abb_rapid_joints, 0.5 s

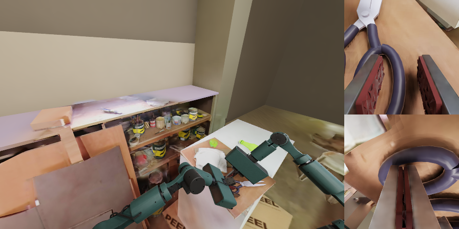R joints 153 -68 55 72 -107 97 67, 530 -275 22, 2 52 -85, -57 -69 -44, 0. L joints -120 -133 145 -58 -19 55 25, 463 -271 22, 7 -81 -58, -100 -8 -1, 22. Base. Camera 152 -1 555, 89 0 -45, 0 -100 -1
T_ROB_R: MoveAbsJ [153.3,-67.9,55.3,71.6,-107.2,96.8,67.1], vmax, fine, tool0;
T_ROB_R: g_MoveTo 0.0;
T_ROB_L: MoveAbsJ [-119.6,-132.6,144.9,-58.3,-18.9,55.3,25.0], vmax, fine, tool0;
T_ROB_L: g_MoveTo 22.3;
Set_base [0.0,0.0,0.0];

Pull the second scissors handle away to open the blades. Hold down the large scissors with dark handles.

T_ROB_R: MoveAbsJ [152.8,-68.7,57.0,71.4,-108.7,97.7,66.5], vmax, fine, tool0;
T_ROB_L: MoveAbsJ [-119.0,-132.0,144.9,-58.5,-19.0,55.1,25.4], vmax, fine, tool0;
T_ROB_L: g_MoveTo 18.8;
